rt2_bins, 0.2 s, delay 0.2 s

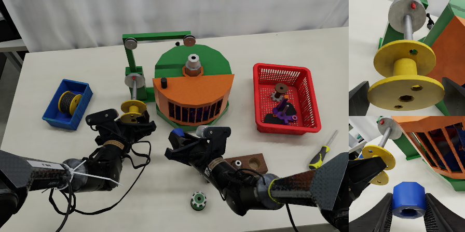R 284 6 118, 74 56 -38, 26 -75 -60, 30. L 347 130 106, 86 -16 -48, 5 -92 39, 72. Camera -6 8 716, 51 1 -86, -1 -100 -2

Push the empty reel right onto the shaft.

0 128 128 128 128 128 128 207 128 128 127 128 128 128 97
